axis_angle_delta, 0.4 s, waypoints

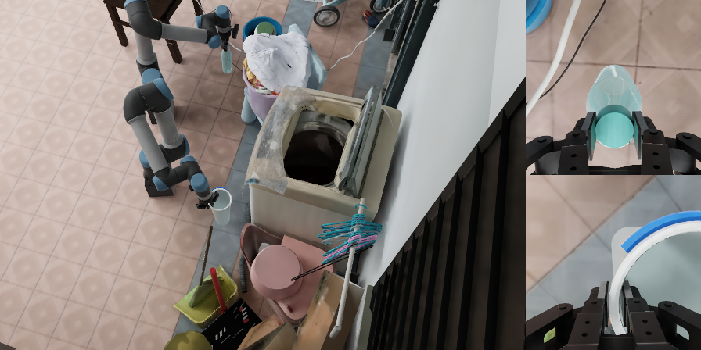R 303 -544 331, 8 3 -100, 86 50 8, 10. L 424 507 302, 0 0 -100, -26 -97 0, 29. Camera 498 -1606 2698, 3 46 -89, 100 -7 0

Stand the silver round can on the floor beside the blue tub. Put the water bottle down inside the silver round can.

right position: 1.3 14.0 0.8; rotation: -0.11 -0.14 0.98 6.5; gripper: 0.0
left position: -7.0 4.1 12.8; rotation: 0.17 -0.98 0.10 0.1; gripper: 0.0
